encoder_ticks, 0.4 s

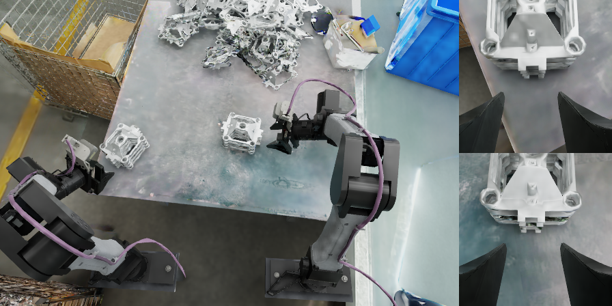R joints -4 116 70 -31 -61 -78, 392 -125 49, 17 87 -47, 99 -17 4, 59. L joints 52 91 40 -23 57 74, 261 366 48, 75 -40 -53, -48 -88 -2, 58. Camera -24 -14 875, 39 2 -92, 5 -100 1
1999,3373,2847,1694,1349,1156,59,2643,3087,2500,1783,2696,2885,58

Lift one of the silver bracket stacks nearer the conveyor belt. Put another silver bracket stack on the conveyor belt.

2025,3398,2832,1755,1380,1223,58,2628,3139,2479,1872,2710,2843,58
